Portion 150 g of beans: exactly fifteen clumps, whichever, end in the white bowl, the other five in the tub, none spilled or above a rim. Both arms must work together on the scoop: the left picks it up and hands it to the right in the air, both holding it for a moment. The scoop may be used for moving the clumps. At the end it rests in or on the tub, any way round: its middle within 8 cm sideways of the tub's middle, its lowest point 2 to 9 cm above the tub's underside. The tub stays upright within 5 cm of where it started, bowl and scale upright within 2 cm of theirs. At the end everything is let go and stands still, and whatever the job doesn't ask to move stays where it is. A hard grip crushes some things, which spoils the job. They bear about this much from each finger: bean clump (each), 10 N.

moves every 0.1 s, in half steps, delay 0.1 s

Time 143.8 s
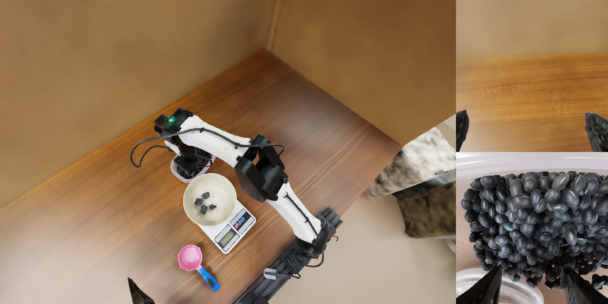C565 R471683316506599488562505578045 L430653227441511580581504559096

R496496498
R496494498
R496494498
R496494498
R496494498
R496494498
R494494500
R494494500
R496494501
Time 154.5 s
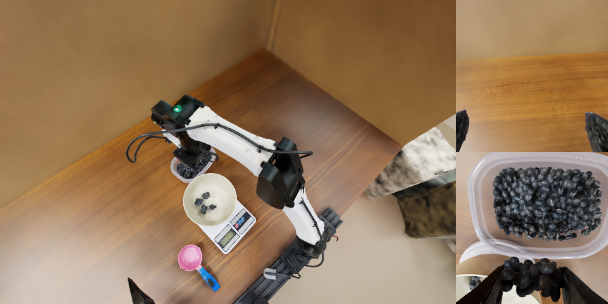C565 R474660314497600500558502582040 L430653227441511580581504559096

R531452420507472502500
R532464419506472500500
R529466418505472503500
R525466425508474506500
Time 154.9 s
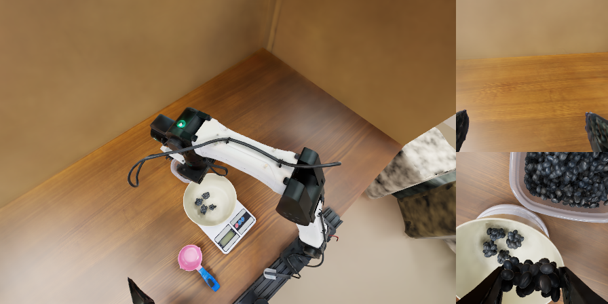C565 R479656299499600499546501589040 L430653227441511580581504559096

R525470428507474508500
R520492447507480505500
R518514469505486503500
R513542491503494500500
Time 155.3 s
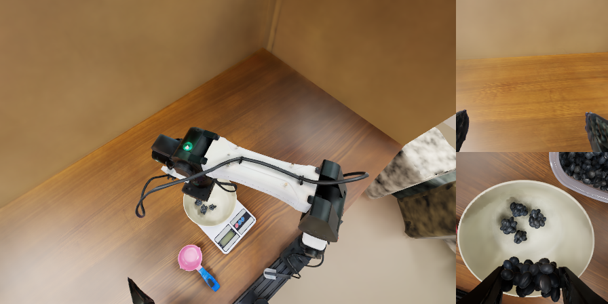C565 R482657290498600500536501593040 L430653227441511580581504559096

R512558505502500499500
R512556511
R511550512503502497500
R511542512
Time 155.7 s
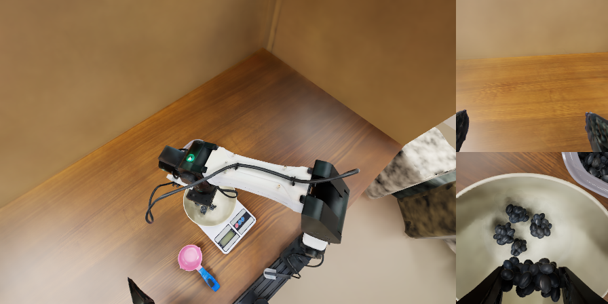C565 R483667290499600499536501593040 L430653227441511580581504559096

R506528510
R509528511502502496500
R508528512
R508530512500502494500
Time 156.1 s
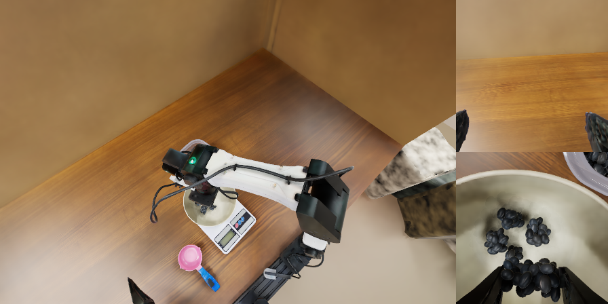C565 R484671291499600500537501593040 L430653227441511580581504559096

R506528510
R505526509
R505524509
R508522509500502497500
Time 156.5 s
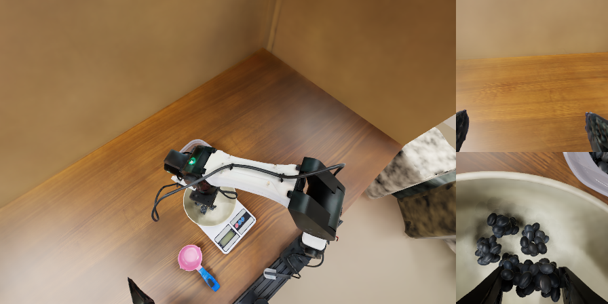C565 R484675291500600499537501593040 L430653227441511580581504559096

R506522510
R505516509
R505512506
R504508505
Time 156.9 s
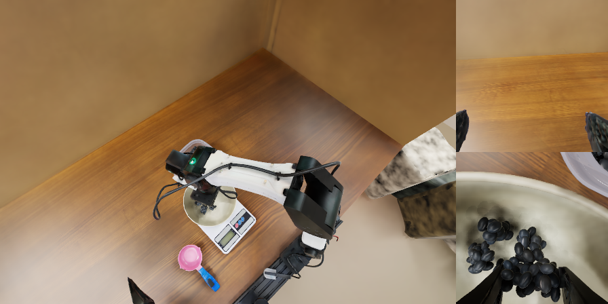C565 R484677292501600499538501593040 L430653227441511580581504559096

R504506505
R504506505
R504506505
R504506505
R504506505
R504506505
R503504503
R503502503
hold
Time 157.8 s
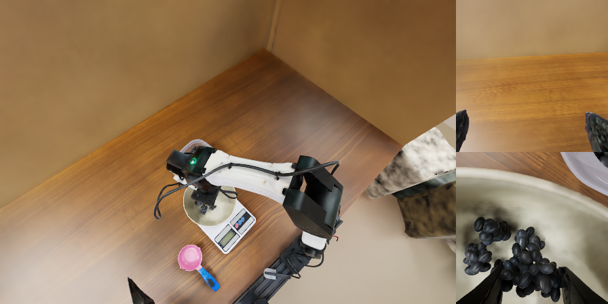C565 R485678292501600499538501592040 L430653227441511580581504559096

hold
R501502502502500499506
R501502502502500499506
hold
hold
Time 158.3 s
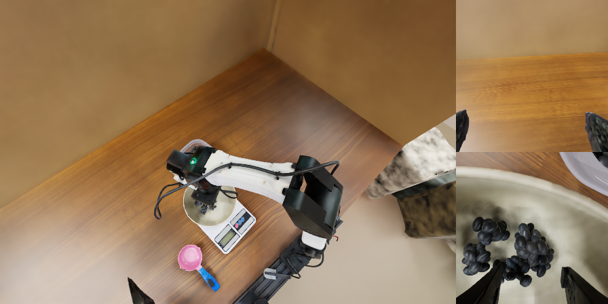C565 R485678292501600499538500593045 L430653227441511580581504559096

hold
hold
R500458500
R500416500
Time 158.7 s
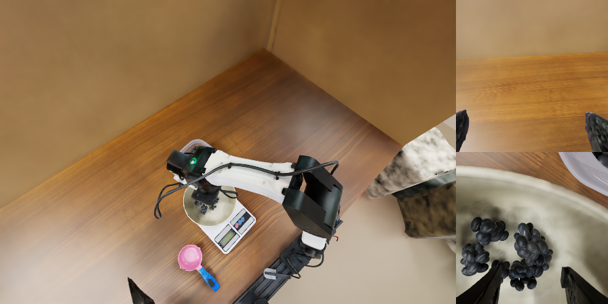C565 R486678292503600499538500593045 L430653227441511580581504559096

R488378505
R474358512506502513500
R462378520508508515500
R453406528508512515500
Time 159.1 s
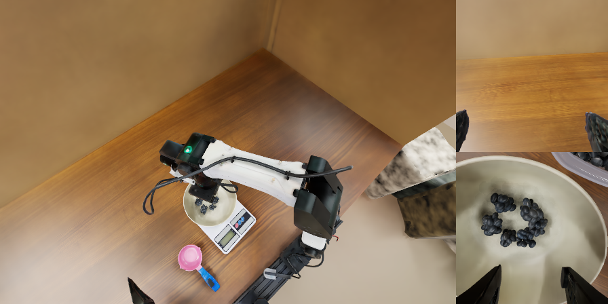C565 R485659293504600498538500592045 L430653227441511580581504559096

R442448537506520513500
R438482544504526510500
R435494547502532509500
R435492547502534509500
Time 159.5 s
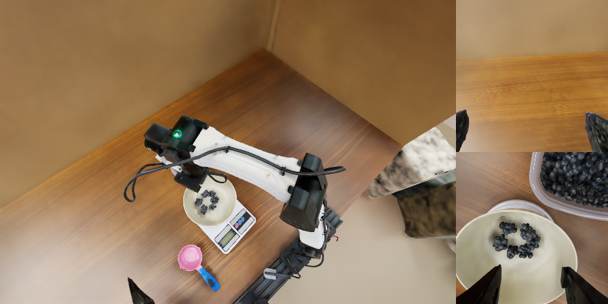C565 R474656299499600501547500588045 L430653227441511580581504559096

R442496546502532509500
R450502543502528506500
R470518539500522503500
R485526534500516500500
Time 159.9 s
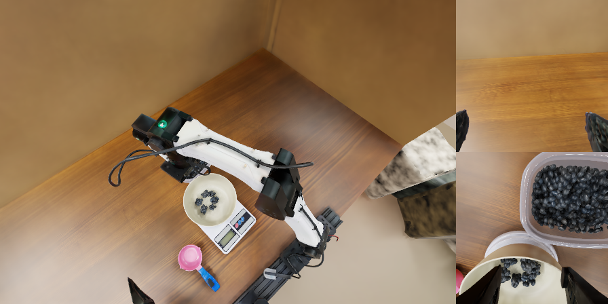C565 R466659306498600501558500582045 L430653227441511580581504559096

R495524528499512498500
R494518527501508502500
R493512522503506503500
R496508517
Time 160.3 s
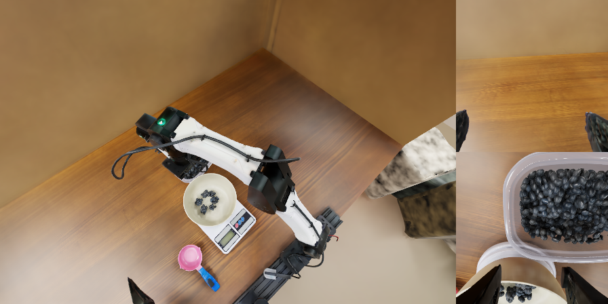C565 R466664310500600501561500579045 L430653227441511580581504559096

R499512511499504498500
R502516509
R501516510
R501510510
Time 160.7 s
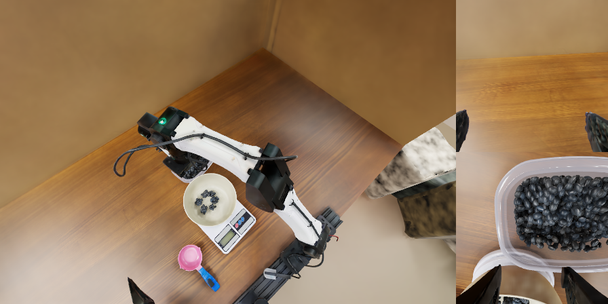C565 R466667312501600500562500579045 L430653227441511580581504559096

R501506510500502500500
R502506506
R501506504
R501502502
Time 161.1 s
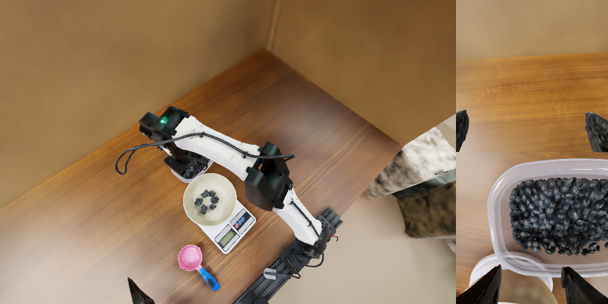C565 R466668313501600500562500578045 L430653227441511580581504559096

hold
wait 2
R503516519
R506532534500498500500
R509546540
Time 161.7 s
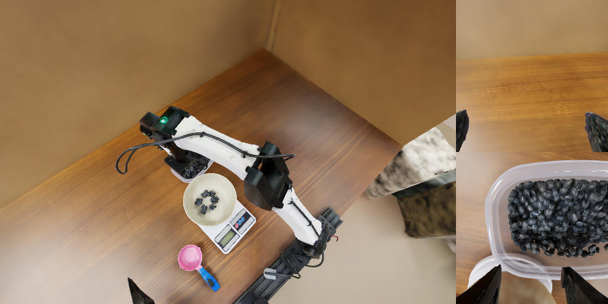C565 R466669314500600500563500578045 L430653227441511580581504559096

R511548533497494497500
R507534517499494498500
R502528509
R503524503
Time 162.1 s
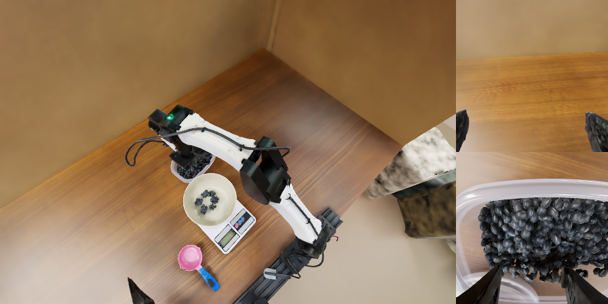C565 R467676320501600500562500579045 L430653227441511580581504559096

R503522503
R504514502
R501510502
R501512502
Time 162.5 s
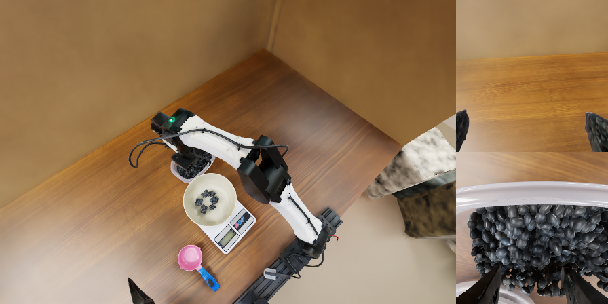C565 R468680321501600500561500579045 L430653227441511580581504559096

R501516502
R503518500
R503514500
R503508500
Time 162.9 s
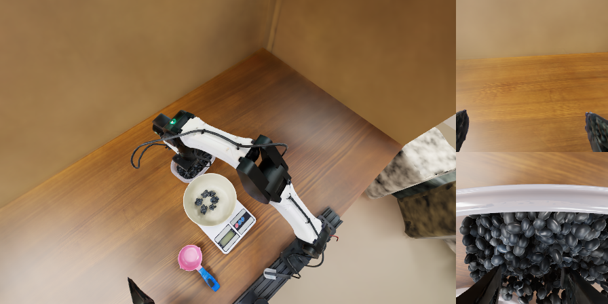C565 R468682321501600500561500579045 L430653227441511580581504559096

R500504500
hold
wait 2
R500508500
R500514500
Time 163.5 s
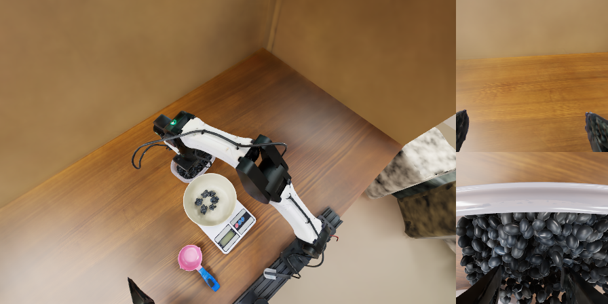C565 R468683321500600501561500579045 L430653227441511580581504559096

R503514497497500497500
R503514497
R502518499
R500516500
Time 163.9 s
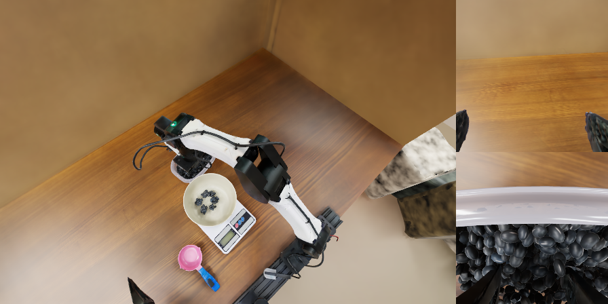C565 R468686321501600500561499579045 L430653227441511580581504559096

R500512500
R502510499
R503508497500500500494
R502506496500500500494
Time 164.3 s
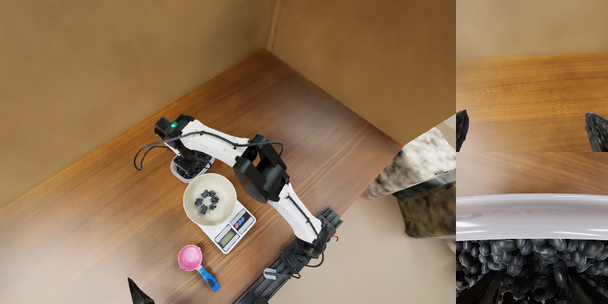C565 R468687321501600500561499579043 L430653227441511580581504559096

R502502496
hold
hold
hold
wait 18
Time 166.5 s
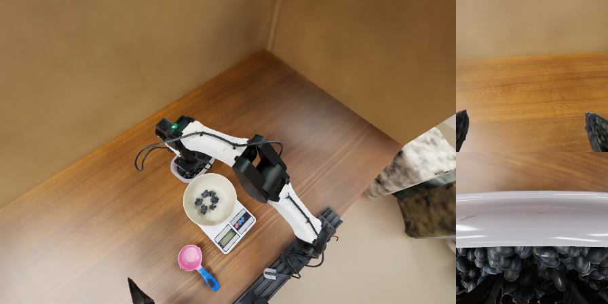C565 R468688321501600500561499579040 L430653227441511580581504559096

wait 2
R500468500
R501438502
R498408504
R486386512508500512500
R489376509510502518500
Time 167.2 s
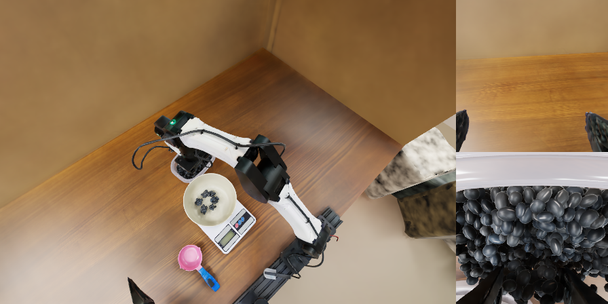C565 R471680319506600497561499579040 L430653227441511580581504559096

R497368505511504519500
R495400507509502516500
R491436511509502513500
R489470509505502509500
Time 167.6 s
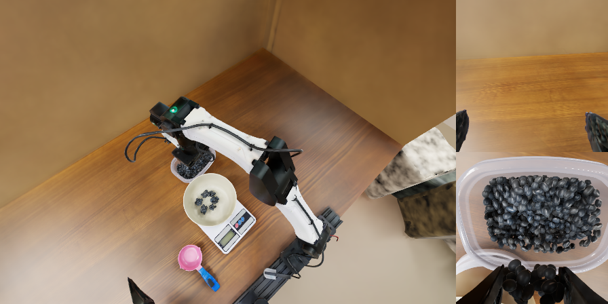C565 R471665319500600501561499579040 L430653227441511580581504559096

R492482507502502506500
R494482508502502506500
R494482508502502506500
R492482507502502506500
R494482508502502506500
R494482508502502506500
R492482507502502506500
R492482507502502506500
R494482508502502506500
R494482508502502506500
R494482508502502506500
R492482507502502506500
R492482507502502506500
R492482507502502506500
R492484507
R492484507
R497488505
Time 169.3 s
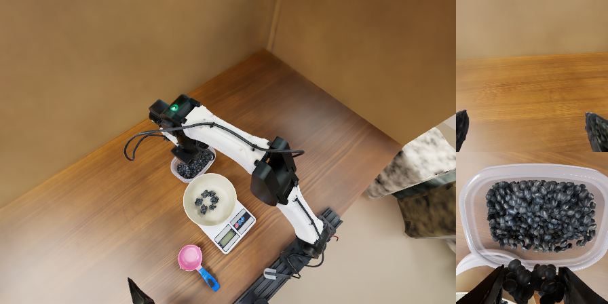C565 R471665320499600501561500579040 L430653227441511580581504559096

R495488504
R495488504
R495490504
R497490503
R497492503
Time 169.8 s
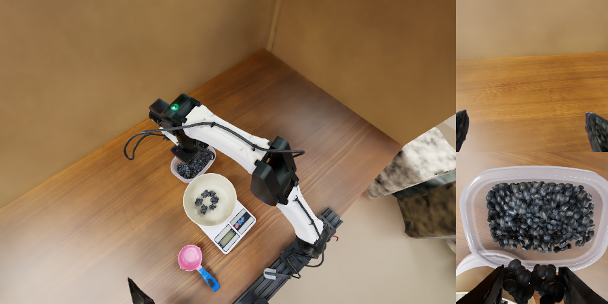C565 R471664320499600502561500579040 L430653227441511580581504559096

R504470483501496502500
R512450463501490502500
R517440443503484503500
R517440429504480505500
R520464413501476502500
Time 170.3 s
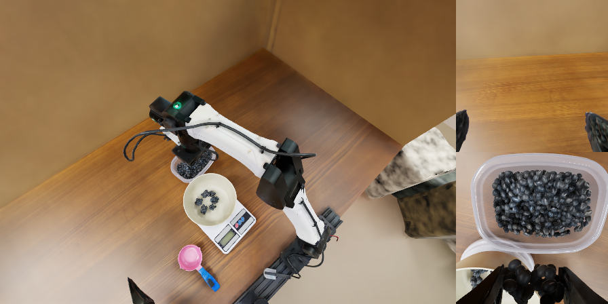C565 R474656314497600503559500581040 L430653227441511580581504559096

R523486411499476498500
R523498411499476498500
R520500411499476498500
R520498411500476500500
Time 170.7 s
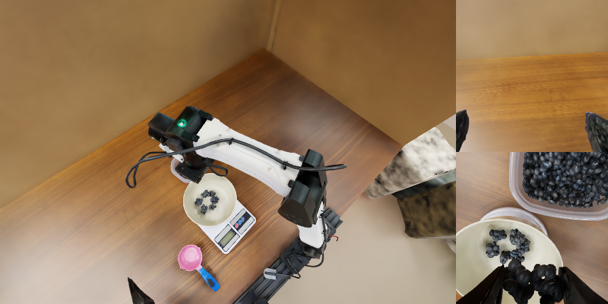C565 R479653299498600502549500587040 L430653227441511580581504559096

R520498411500476500500
R520498413500478500500
R521500415500480500500
R516518433500484500500
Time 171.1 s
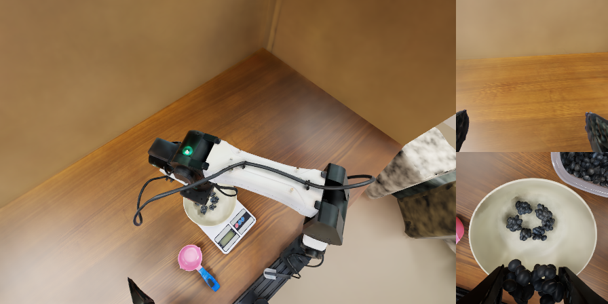C565 R482652285497600502538499593040 L430653227441511580581504559096

R515536450499490498500
R510562478498498494500
R509580495496502493500
R507584502496504493500
